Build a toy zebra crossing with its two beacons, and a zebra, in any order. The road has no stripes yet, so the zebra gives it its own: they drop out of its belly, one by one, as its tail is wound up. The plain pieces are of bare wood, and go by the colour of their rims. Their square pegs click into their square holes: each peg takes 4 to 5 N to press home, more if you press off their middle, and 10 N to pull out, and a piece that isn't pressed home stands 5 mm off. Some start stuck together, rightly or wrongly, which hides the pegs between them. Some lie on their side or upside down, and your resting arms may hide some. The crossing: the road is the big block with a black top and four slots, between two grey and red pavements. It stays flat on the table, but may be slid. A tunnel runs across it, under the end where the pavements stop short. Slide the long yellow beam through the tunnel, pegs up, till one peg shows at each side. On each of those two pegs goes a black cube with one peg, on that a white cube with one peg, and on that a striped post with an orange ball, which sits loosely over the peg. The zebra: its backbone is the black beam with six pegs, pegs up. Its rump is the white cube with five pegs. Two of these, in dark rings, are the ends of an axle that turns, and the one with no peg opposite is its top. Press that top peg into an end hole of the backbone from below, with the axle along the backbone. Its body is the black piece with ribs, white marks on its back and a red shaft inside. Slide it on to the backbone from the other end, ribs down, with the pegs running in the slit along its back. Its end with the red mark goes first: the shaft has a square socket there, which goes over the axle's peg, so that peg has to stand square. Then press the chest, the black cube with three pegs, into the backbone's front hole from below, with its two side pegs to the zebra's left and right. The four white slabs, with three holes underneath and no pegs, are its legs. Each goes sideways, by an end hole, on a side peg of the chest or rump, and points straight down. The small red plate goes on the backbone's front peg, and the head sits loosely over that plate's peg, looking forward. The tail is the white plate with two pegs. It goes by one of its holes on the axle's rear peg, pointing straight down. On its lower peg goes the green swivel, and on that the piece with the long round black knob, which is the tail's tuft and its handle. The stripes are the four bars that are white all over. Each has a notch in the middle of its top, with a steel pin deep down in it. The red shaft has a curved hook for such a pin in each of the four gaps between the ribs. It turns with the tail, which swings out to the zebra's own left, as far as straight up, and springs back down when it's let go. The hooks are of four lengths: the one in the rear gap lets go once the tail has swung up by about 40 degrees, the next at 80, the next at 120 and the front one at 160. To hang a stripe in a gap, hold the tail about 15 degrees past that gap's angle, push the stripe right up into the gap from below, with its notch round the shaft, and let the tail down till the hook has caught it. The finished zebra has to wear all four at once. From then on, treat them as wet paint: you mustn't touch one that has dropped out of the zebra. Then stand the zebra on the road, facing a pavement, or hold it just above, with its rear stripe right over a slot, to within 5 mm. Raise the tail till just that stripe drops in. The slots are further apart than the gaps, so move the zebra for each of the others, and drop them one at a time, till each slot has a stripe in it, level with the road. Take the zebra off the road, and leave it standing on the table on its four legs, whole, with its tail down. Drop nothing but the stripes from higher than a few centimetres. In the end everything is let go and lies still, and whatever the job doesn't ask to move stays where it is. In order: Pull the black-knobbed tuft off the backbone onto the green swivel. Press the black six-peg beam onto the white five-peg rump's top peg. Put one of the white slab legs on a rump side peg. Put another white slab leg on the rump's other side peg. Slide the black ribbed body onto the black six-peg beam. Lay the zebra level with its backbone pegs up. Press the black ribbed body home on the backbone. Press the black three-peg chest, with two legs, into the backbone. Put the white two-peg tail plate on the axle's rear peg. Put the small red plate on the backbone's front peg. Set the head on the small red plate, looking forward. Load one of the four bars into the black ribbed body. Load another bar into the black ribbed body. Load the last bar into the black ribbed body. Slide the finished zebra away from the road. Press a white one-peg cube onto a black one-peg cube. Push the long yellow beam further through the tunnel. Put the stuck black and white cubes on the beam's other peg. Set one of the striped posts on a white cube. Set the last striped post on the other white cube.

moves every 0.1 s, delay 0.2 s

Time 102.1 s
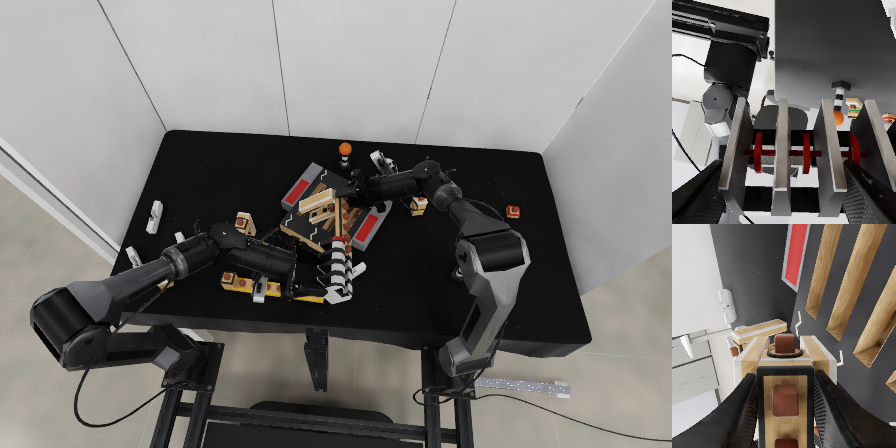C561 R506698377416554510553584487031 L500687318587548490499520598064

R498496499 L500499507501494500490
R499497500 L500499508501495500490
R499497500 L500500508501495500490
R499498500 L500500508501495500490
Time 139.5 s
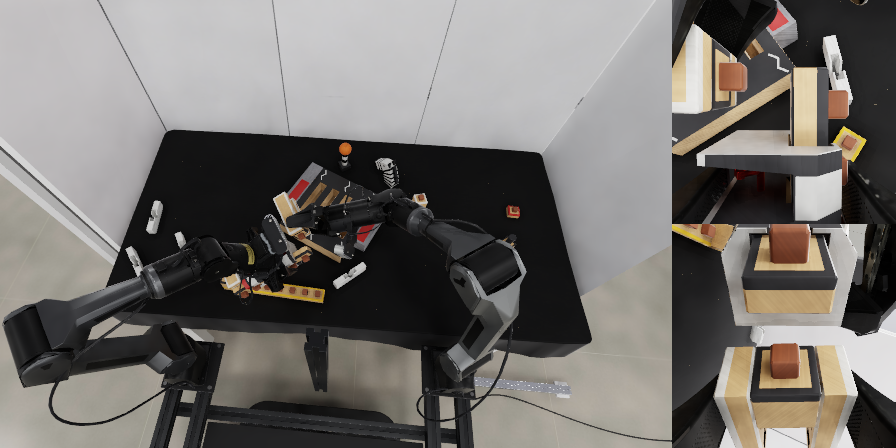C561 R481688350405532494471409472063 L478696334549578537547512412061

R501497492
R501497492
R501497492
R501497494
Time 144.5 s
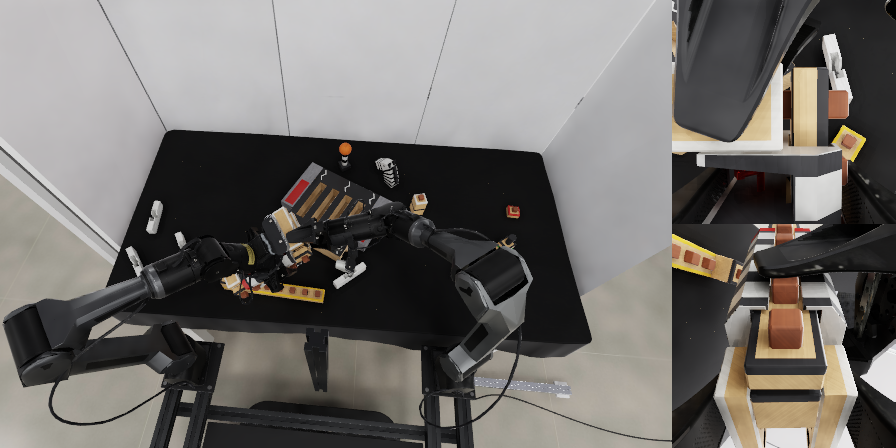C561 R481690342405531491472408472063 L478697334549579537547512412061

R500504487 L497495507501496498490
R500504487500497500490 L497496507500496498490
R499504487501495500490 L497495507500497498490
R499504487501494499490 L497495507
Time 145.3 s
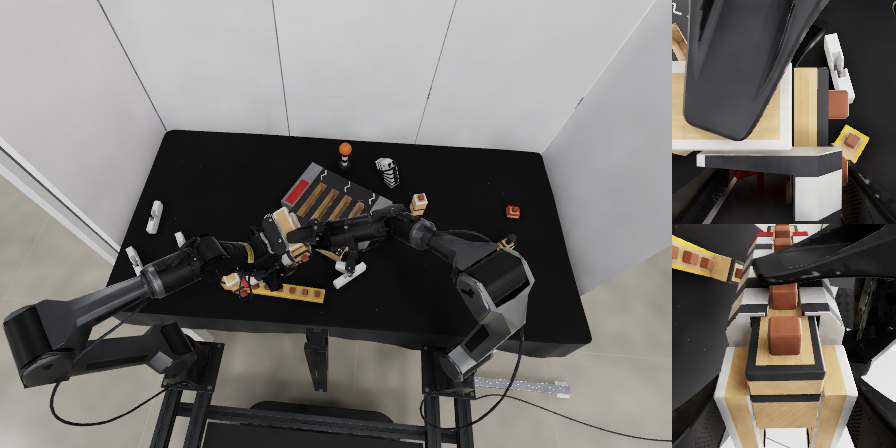C561 R481690342405530493472407474063 L478696335549579537546513412061

R500504487499495499490 L499497503501497499490
R500503489500496500490 L499498502500497499490
R501502495500498500490 L501500499499499499490
R501500499501499500490 L502501497
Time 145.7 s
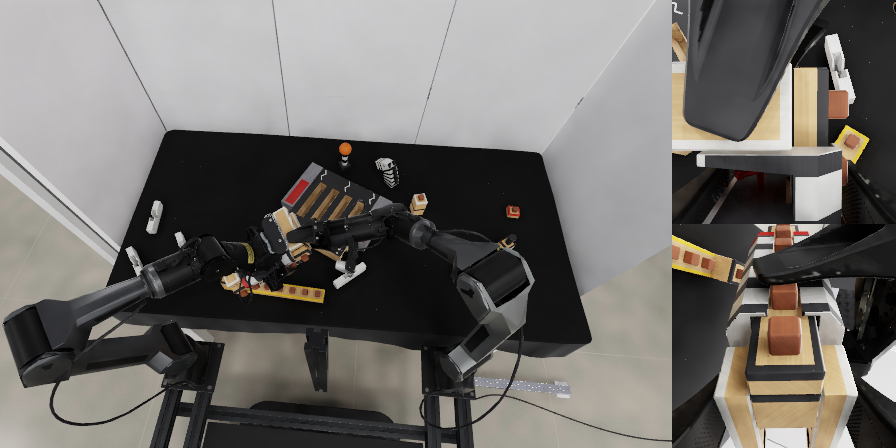C561 R481690342405531492472408473063 L478696335549579538546513412061

R501499502501500501490 L503502495499501500490
R502498505501501501490 L503503493
R502498505 L503503493
R501498506 L503503494498502500490
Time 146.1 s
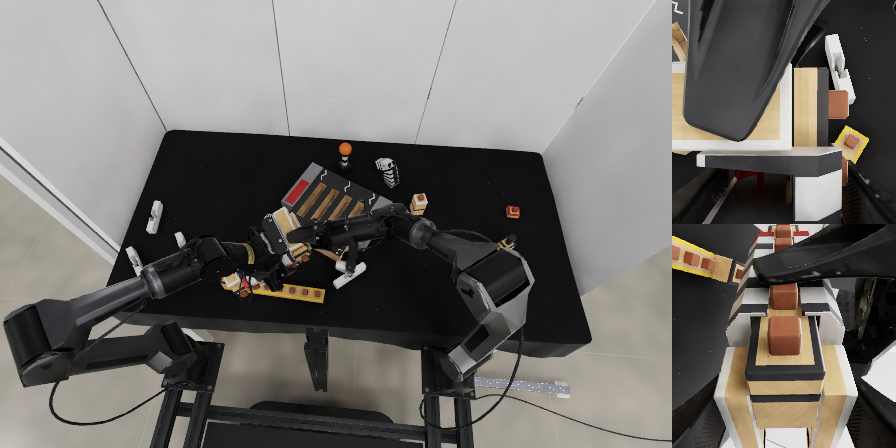C561 R481690342405531492472408473063 L478696335549579538547513413061

R501498506 L503503494
R501498506 L502503494
R501499505 L502503494
R500498505 L502503495
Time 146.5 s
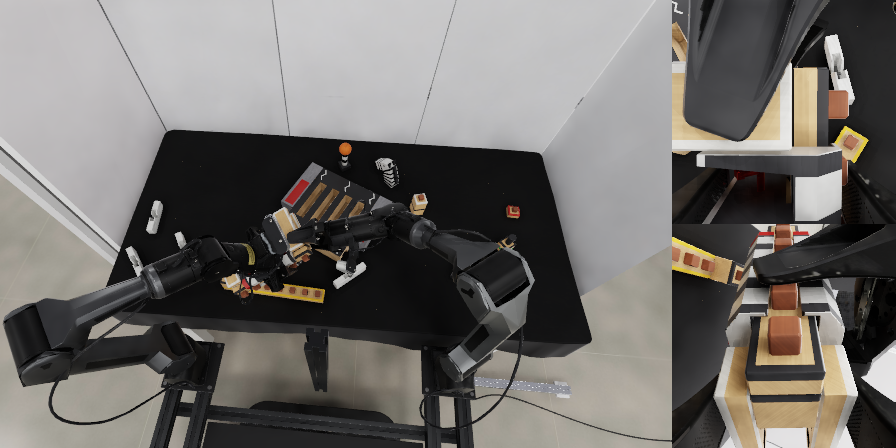C561 R481690342405531492472408473063 L478696334549579538547513413061

R500498505 L502503495
R500499505 L502502495
R500499505 L501502496
R500499505 L500502497
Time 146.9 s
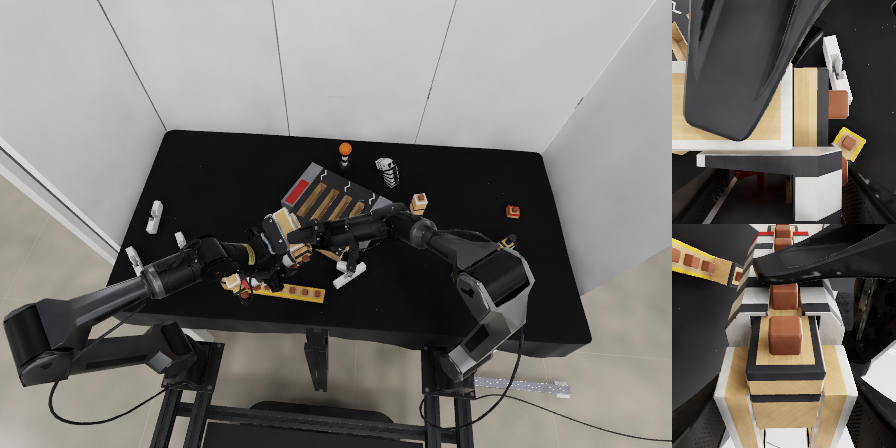C561 R481690342405531491473408473063 L478696334549579537547512413061

R500499505 L500502497
R500499504 L500502498
R500499504 L500502498
R500499504 L500502498
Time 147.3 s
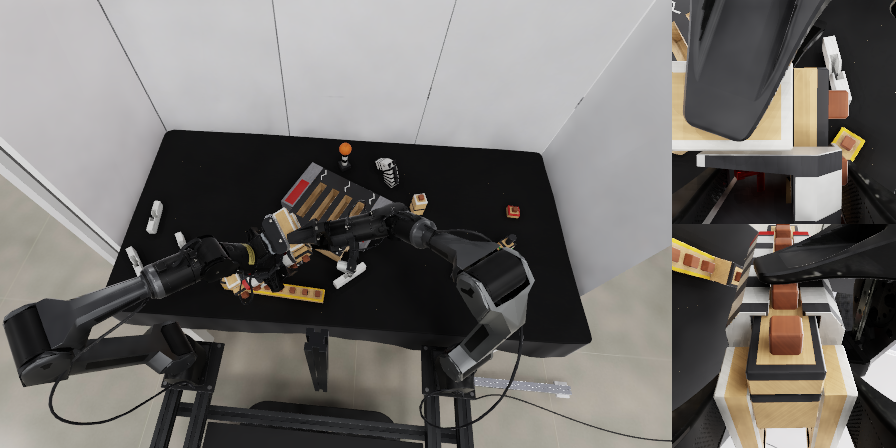C561 R481690342405531491473408472063 L478696334549579537547512413061

R500499504 L500502498
R500499504 L500502498
R500500504 L500502498
R500500504 L500501498
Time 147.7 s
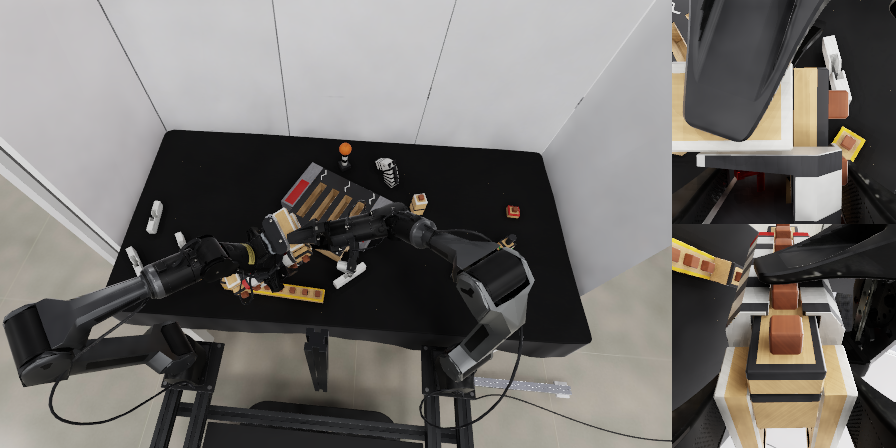C561 R481690342405531491473408472063 L478696334549579537547512412061

R500500503 L500501498
R500500503 L500501498
R500500503 L500501498
R500500503
R500499502 L500501498
R500499502
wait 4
R500499501500501500516
R500499502500501500516
R500499502500501500514
R500502493 L498498506501497499490
R500504489498497499500 L499496509502496498490
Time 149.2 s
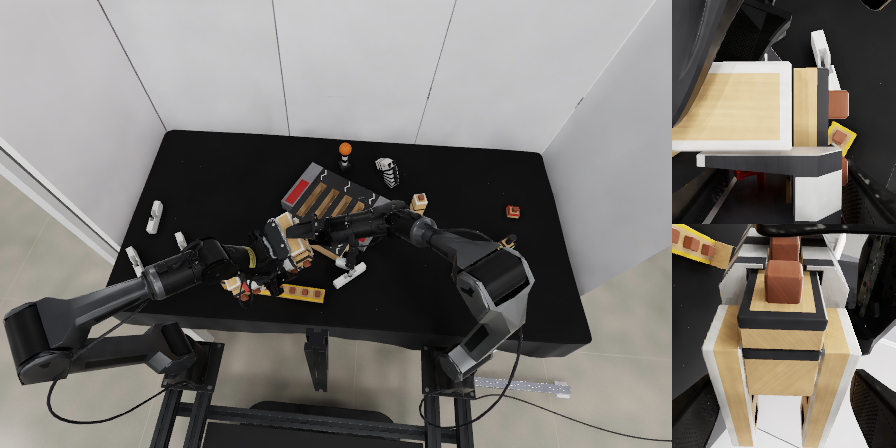C561 R481689346405530496472408471078 L479698331549580534543512410061

R500504489498497499500 L499496508502496498490
R500504490498497499500 L500496507501497498490
R501503492 L500496506
R501502494 L501497504
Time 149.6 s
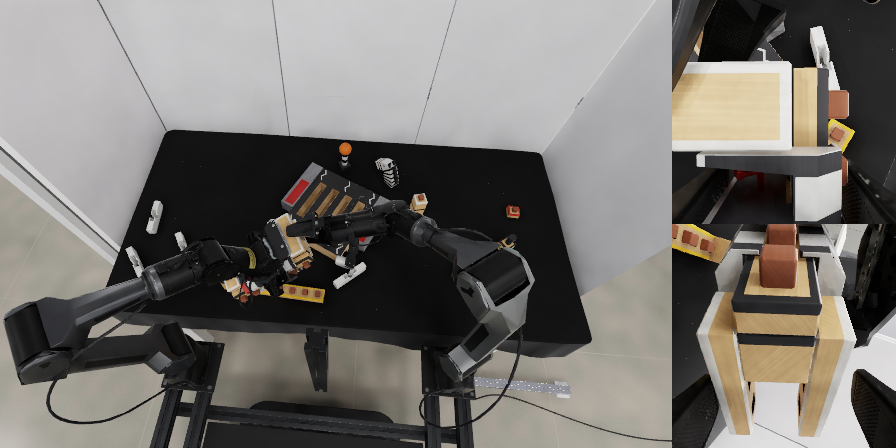C561 R481689345405530495472408472078 L478698332549580535545511411061

R508499496 L501497502
R514496499 L501497501
R524491504500501500500 L501498501
R532487511500503501500
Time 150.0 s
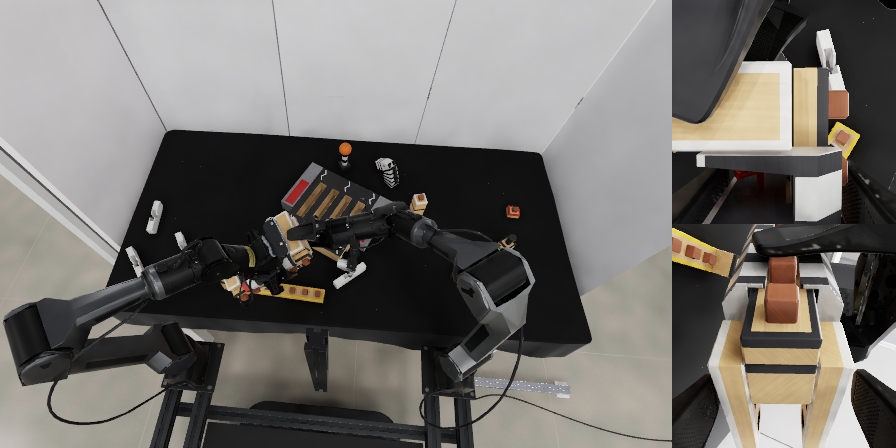C561 R483689343405531492472408472078 L478697333549580536546511412061

R535483527496511502500
R534480541493518503500
R534476560489529506500
R535472573486537508500
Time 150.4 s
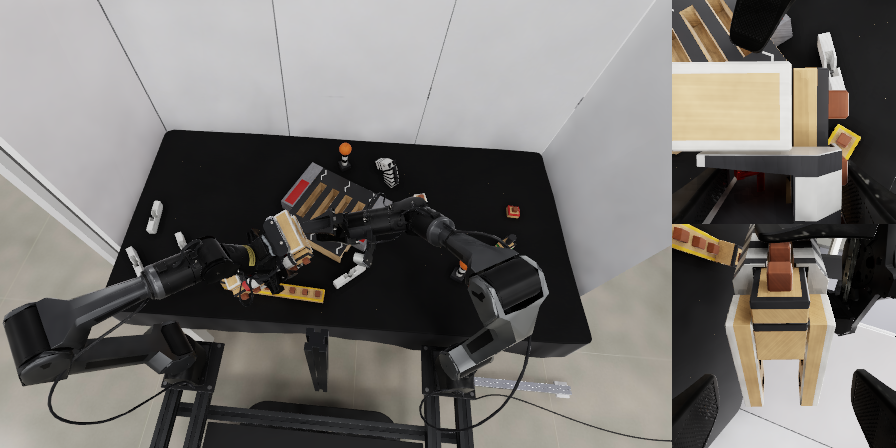C561 R493685349404529500472407478078 L478697333549579536546512412061

R542470581484543511500
R548470582482546513500
R557473576482546515500
R563475570481546517500
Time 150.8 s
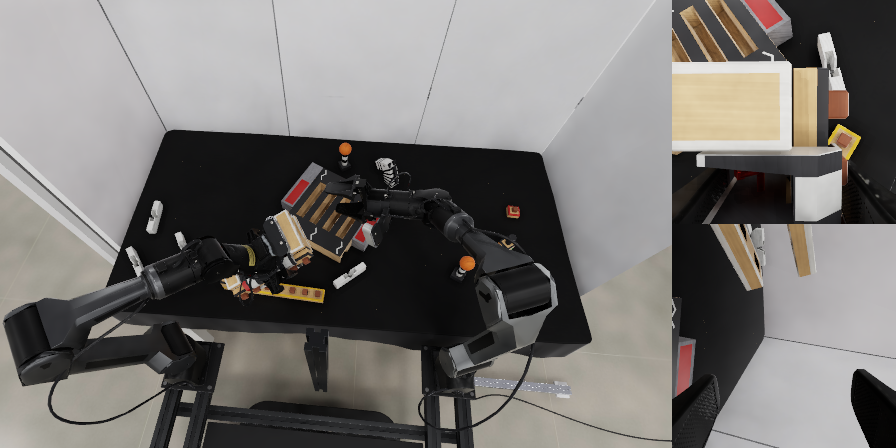C561 R505678370409524534477403506078 L478697333549579536546512412061

R570479562482545519500
R574482556481545520500
R579487547482544522494
R582492540481544523494
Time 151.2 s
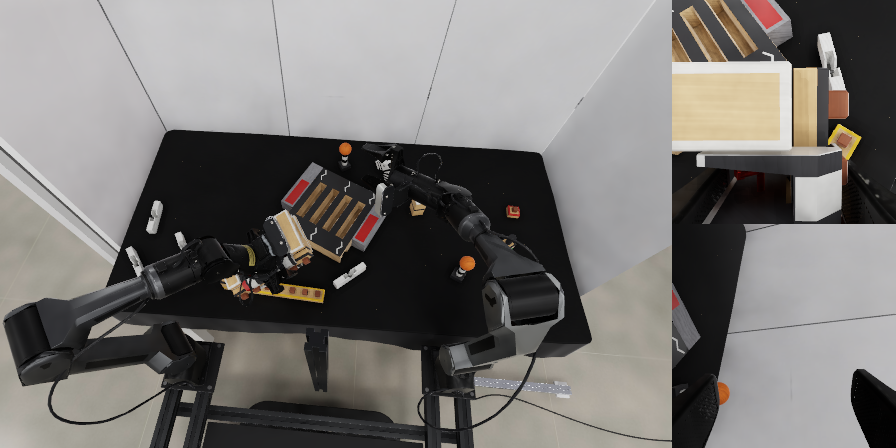C561 R524672390430520569504405532078 L478697333549579536546512412061

R584497530482543524494
R585503522482542525500
R584508513483542526500
R584513506483542527500
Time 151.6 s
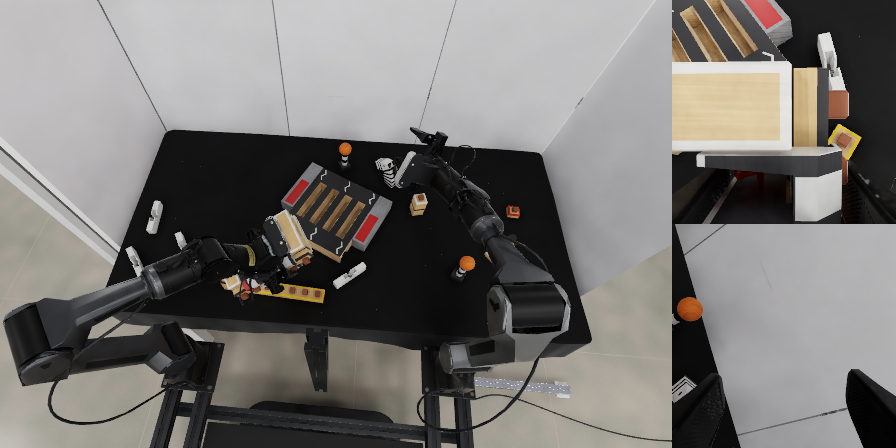C561 R549671401462523590543419539071 L478697333549579536546512412061

R576516498484538525495
R568518493486535523495
R569525483485538526494
R574533474483543530500
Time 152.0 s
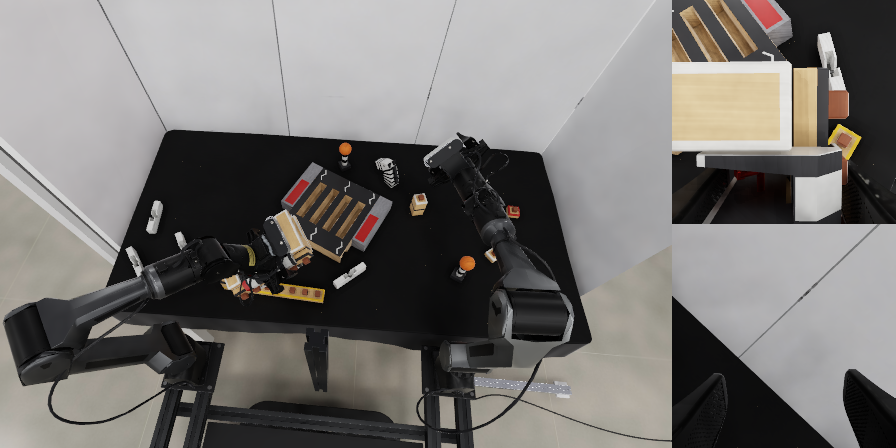C561 R573676401494534594577441526066 L478697333549579536546512412061

R571538466482545531500
R563540461483544530500
R551541456483542528500
R544542452484541528500
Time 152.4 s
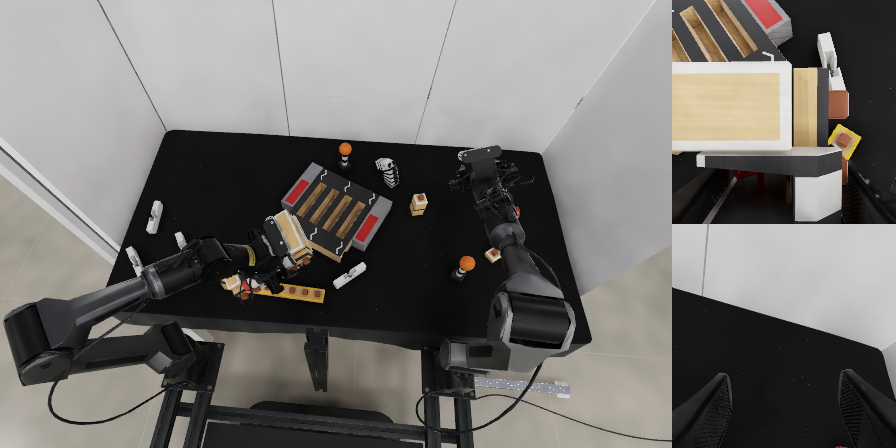C561 R594687392522553582596472493063 L478697333549579536546512412061

R536544448483541527500
R529545445483541526500
R521548444482540525500
R516551444481540524500
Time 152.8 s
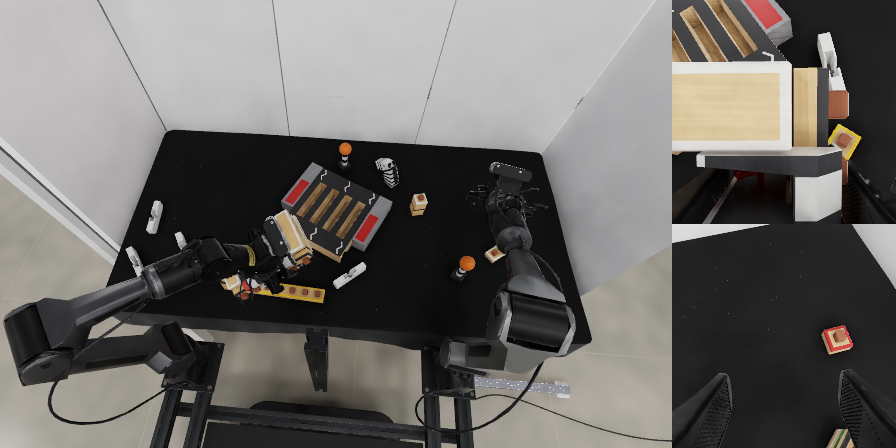C561 R605701376534575557588495453063 L478697333549579536546512412061

R510552453481535521500
R506552462482531518500
R504539477487521512500
R503527486492513507500
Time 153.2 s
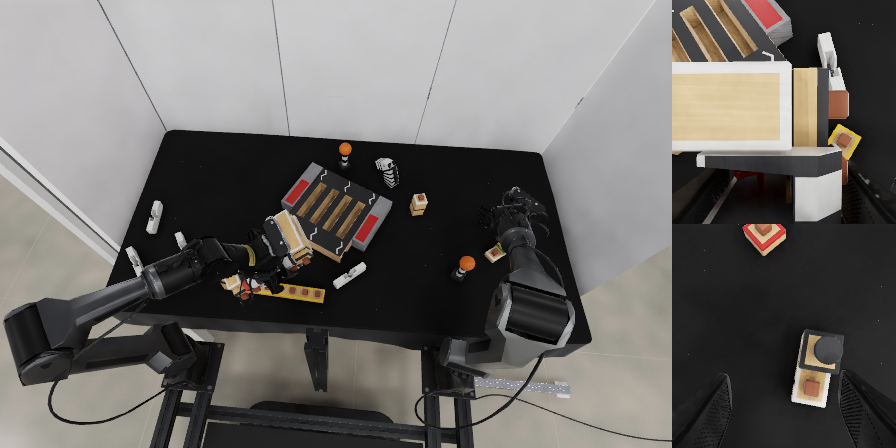C561 R609716362532591528563502423063 L478697333549579536546512412061

R502514492496506503500
R502507495497503502500
R502504496498502501500
R503503497
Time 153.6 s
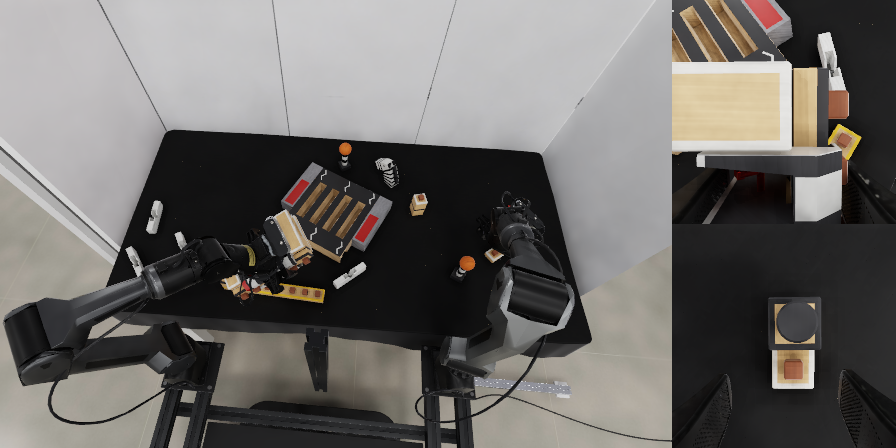C561 R609722359529594520555501417063 L478697333549579536546512412061

R503502498
R503502498
R502501498
hold
hold
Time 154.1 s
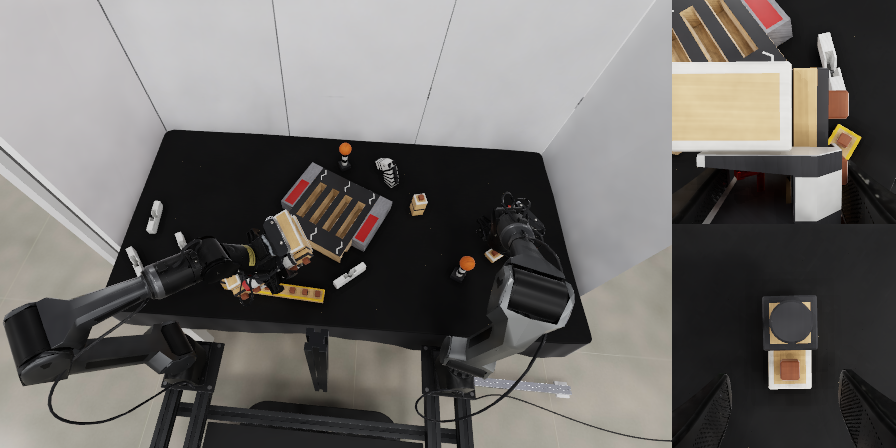C561 R609723358529594519554501416063 L478697333549579536546512412061

hold
hold
hold
hold
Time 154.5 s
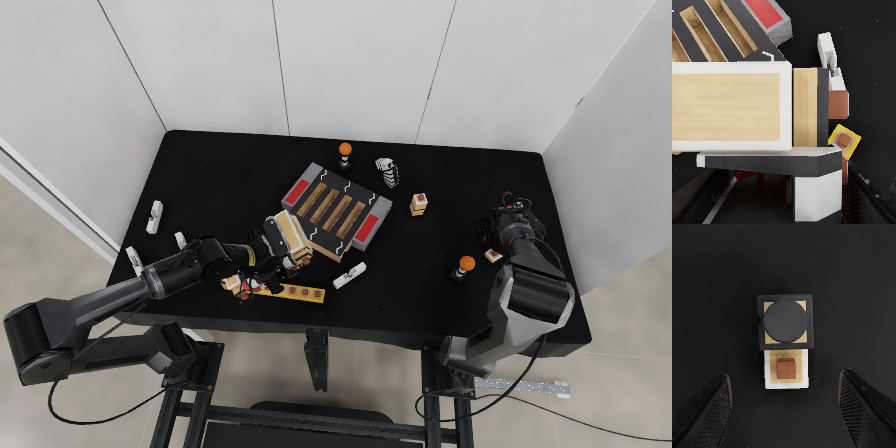C561 R609723358529594518554500416063 L478697333549579536546512412061

hold
R504507502
R507515503
R509521506
R509523507
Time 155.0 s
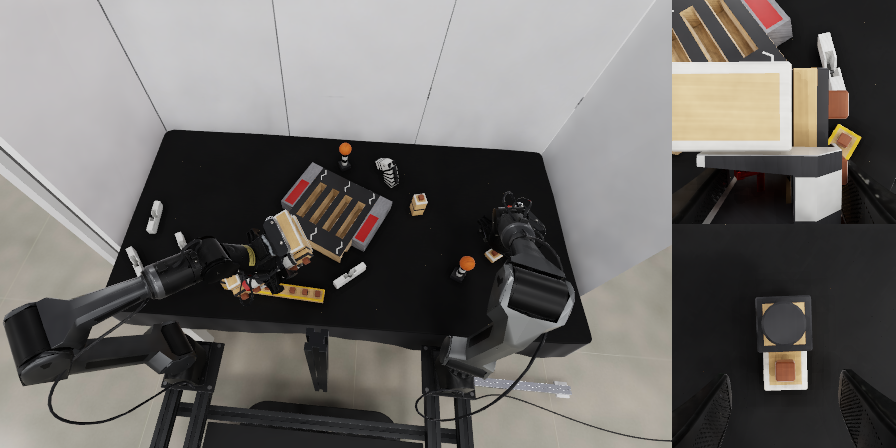C561 R610725358528594517553500415063 L478697333549579536546512412061

R506519505
R504514503
R502508501
R501505500
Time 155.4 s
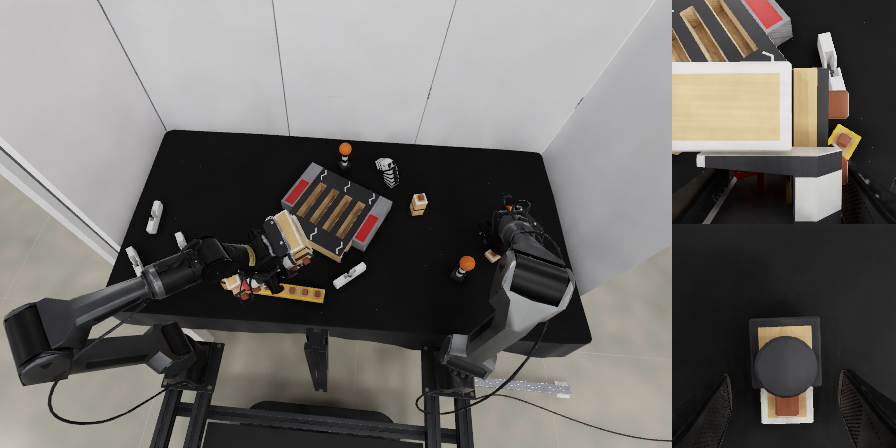C561 R612731360528594518553500415063 L478697333549579536546512412061

R501503499
R501503499
R500503499500498499460
R500503499500498499460
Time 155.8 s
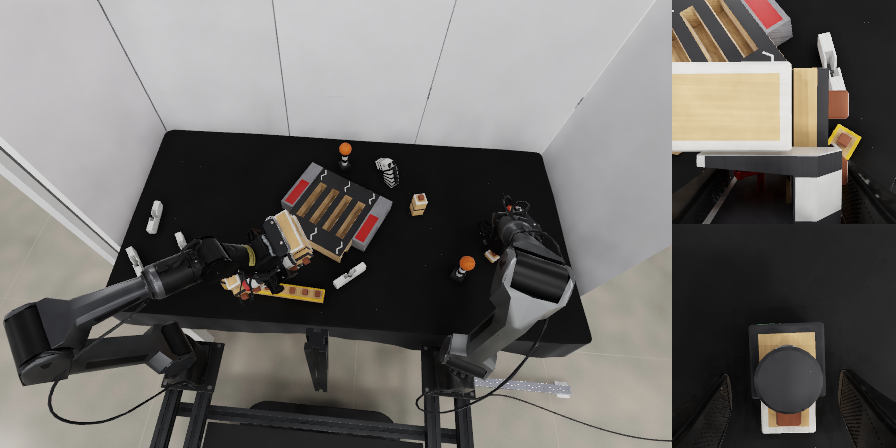C561 R613731360528594518553500415063 L478697333549579536546512412061

R500502499500499499460
R500501500500499500469
R499501500500500500470
R499501500500499500470
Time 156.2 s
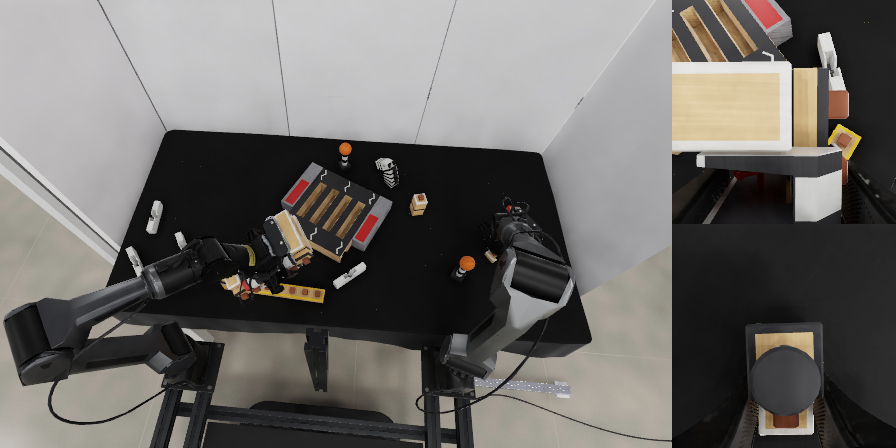C561 R613732360529594518554500416031 L478697333549579536546512412061

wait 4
R499495500 L502492503499496497490
R499490500 L504485506497491493490
R495476502499497499490 L509471512493482485490
R491462504498494498490 L511463516489474479490
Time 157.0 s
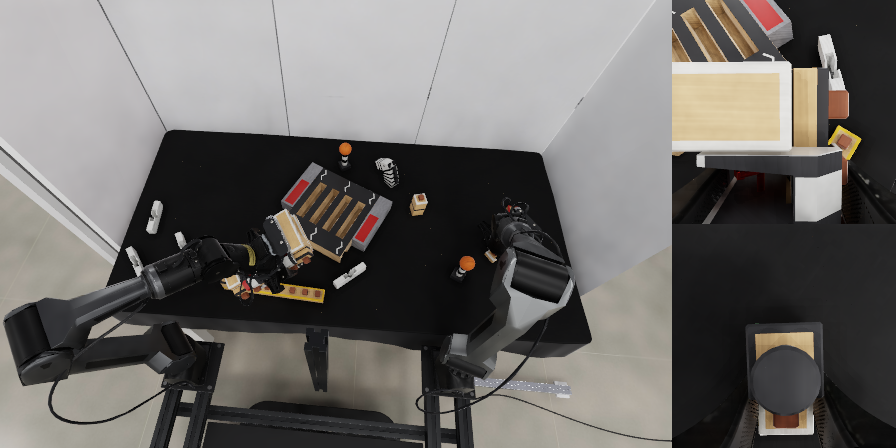C561 R613732360529594518555500416031 L479695334550578537548510413061

R479451508496483494490 L513464518485469473490
R467448512494474491490 L513469519483467470490
R457454510492464487490 L513479519482468467490
R454460508492459485490 L513485519482469465490
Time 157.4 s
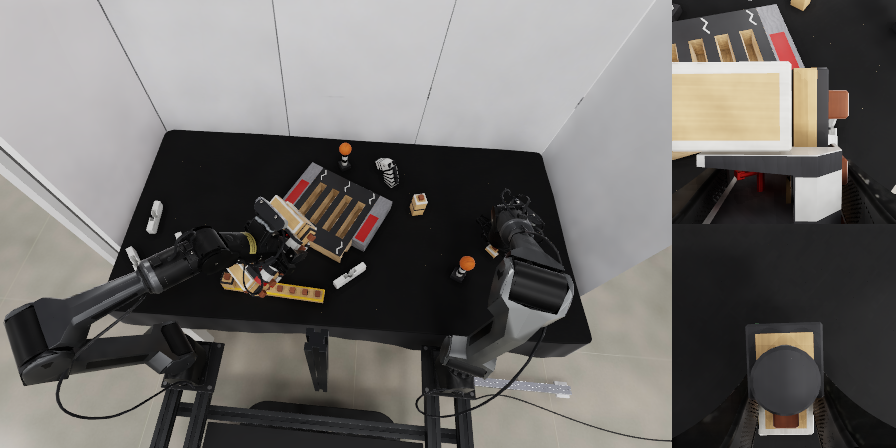C561 R607721362530593519567494426031 L483684339557570543572484433061

R454467504492456483490 L512492519481470463490
R455470503492456482490 L511501516480472462490
R456472500493456480490 L508506514480475464490
R457475497493456480490 L505507512482478467490
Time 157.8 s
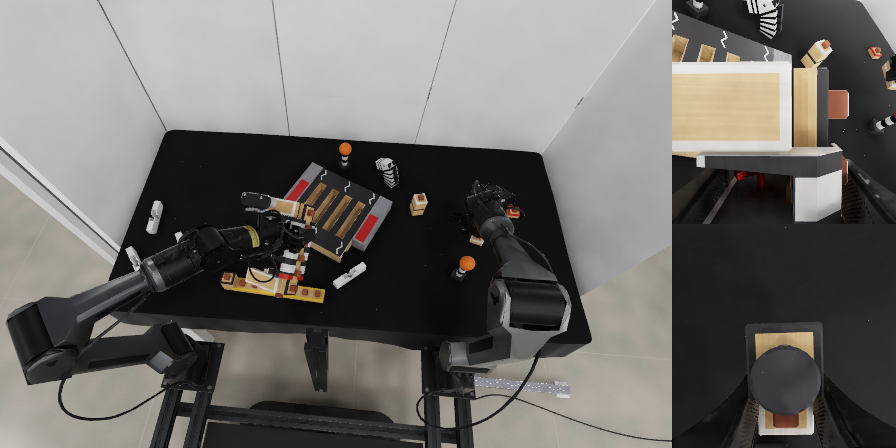C561 R591711365534590526591476467031 L487681345564557552576445466061

R458477495494456479490 L498510516481475463490
R458478493494456479490 L492513519479470457490
R459479491495456478490 L486513520480470457490
R459479489496457478490 L483509520483472461490
